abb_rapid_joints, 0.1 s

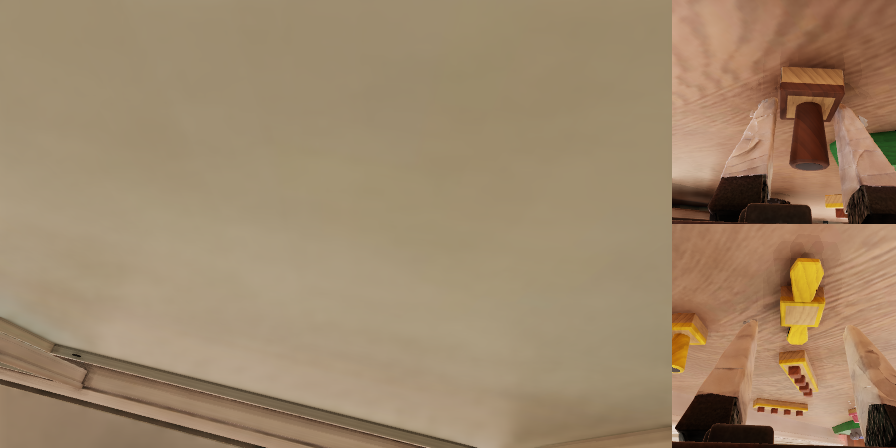R joints -57 162 -63 -60 69 98, 9 -626 53, 22 26 -94, -77 63 0, 50. L joints 16 130 -38 -49 -28 -46, 108 366 21, -21 -28 -94, 80 -59 0, 30. Camera 521 97 952, -45 -9 -89, -19 98 0
T_ROB_R: MoveAbsJ [-57.2,162.2,-62.7,-60.0,69.3,97.8], vmax, fine, tool0;
T_ROB_R: g_MoveTo 50.3;
T_ROB_L: MoveAbsJ [15.5,129.7,-38.2,-48.9,-28.5,-45.8], vmax, fine, tool0;
T_ROB_L: g_MoveTo 30.2;

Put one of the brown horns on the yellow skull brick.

T_ROB_R: MoveAbsJ [-56.9,162.3,-62.2,-61.3,68.9,98.5], vmax, fine, tool0;
T_ROB_R: g_MoveTo 49.2;
T_ROB_L: MoveAbsJ [16.5,127.0,-34.5,-49.5,-29.2,-45.0], vmax, fine, tool0;
T_ROB_L: g_MoveTo 0.0;
